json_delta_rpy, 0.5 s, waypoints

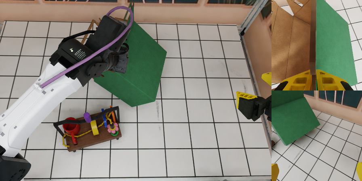R 260 -335 348, 75 47 -47, 53 -85 -1, 92. L 400 14 280, 62 -22 -75, -27 -96 7, 3. Camera 1 -4 859, 44 -5 -90, -3 -100 5

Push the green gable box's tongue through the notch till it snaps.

{"right": {"position": {"x": 0.9, "y": -0.7, "z": -0.7}, "rotation": {"roll": 0.2, "pitch": -0.1, "yaw": 0.0}, "grip": 1.00}, "left": {"position": {"x": -16.8, "y": -47.0, "z": 32.0}, "rotation": {"roll": 19.4, "pitch": -10.3, "yaw": -15.9}, "grip": 0.00}}
